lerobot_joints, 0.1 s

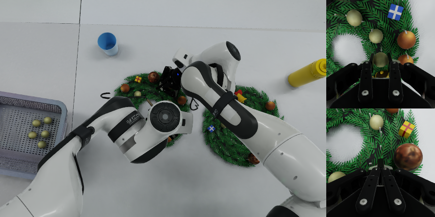R joints 8 46 19 -79 34 126 -102, 646 11 31, -16 64 -75, 97 24 0, 0. L joints -22 23 -24 -104 14 126 0, 496 -5 61, 3 1 -100, -77 -64 -3, 28. Camera 435 1 867, 15 -1 -99, 2 -100 1
{"right_j1.pos": 7.6, "right_j2.pos": 45.9, "right_j3.pos": 19.1, "right_j4.pos": -79.1, "right_j5.pos": 33.9, "right_j6.pos": 126.0, "right_j7.pos": -101.6, "right_grip.pos": 0, "left_j1.pos": -22.3, "left_j2.pos": 22.9, "left_j3.pos": -24.4, "left_j4.pos": -104.2, "left_j5.pos": 14.3, "left_j6.pos": 126.3, "left_j7.pos": 0.3, "left_grip.pos": 32}

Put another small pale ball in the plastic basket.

{"right_j1.pos": 8.0, "right_j2.pos": 48.1, "right_j3.pos": 19.1, "right_j4.pos": -77.5, "right_j5.pos": 33.8, "right_j6.pos": 126.6, "right_j7.pos": -102.2, "right_grip.pos": 0, "left_j1.pos": -21.7, "left_j2.pos": 21.0, "left_j3.pos": -25.3, "left_j4.pos": -101.5, "left_j5.pos": 11.5, "left_j6.pos": 120.9, "left_j7.pos": 1.6, "left_grip.pos": 32}
